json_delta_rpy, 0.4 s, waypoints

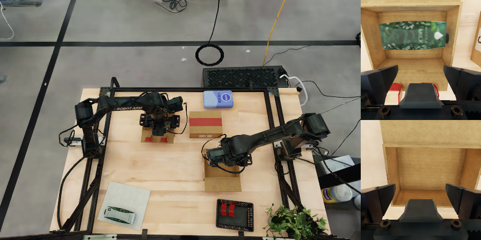R -65 -168 91, -1 -1 -100, -3 100 -1, 79. L 113 132 90, 0 0 -100, -4 -100 0, 79. Camera -290 16 1059, 41 2 -91, 1 -100 -2

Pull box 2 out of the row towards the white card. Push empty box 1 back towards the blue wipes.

{"right": {"position": {"x": 0.1, "y": -9.9, "z": -38.3}, "rotation": {"roll": -0.1, "pitch": 0.0, "yaw": 0.6}, "grip": 1.00}, "left": {"position": {"x": -10.1, "y": -9.0, "z": -25.4}, "rotation": {"roll": 0.0, "pitch": 0.0, "yaw": 0.4}, "grip": 1.00}}
